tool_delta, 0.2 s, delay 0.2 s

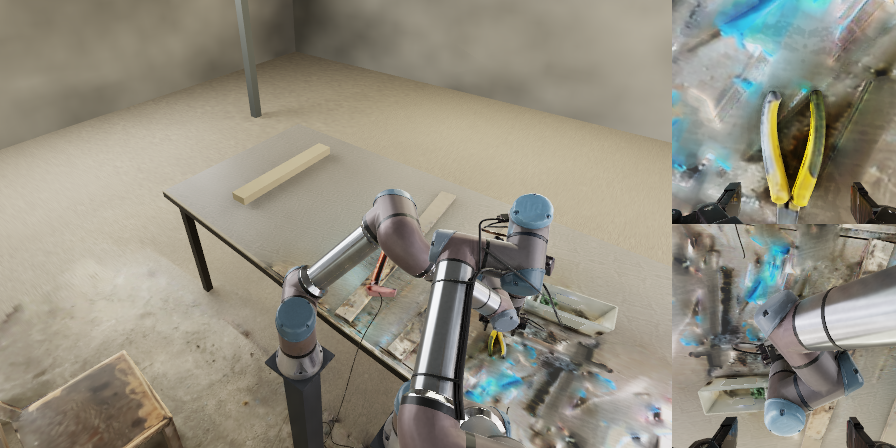R 478 743 754, 30 87 39, -80 1 60, 88. L 573 1184 873, -1 100 0, -97 0 26, 87. Camera 1220, 0 62 78, 100 0 0

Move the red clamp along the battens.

R500500500500500500501 L499499494500500500501
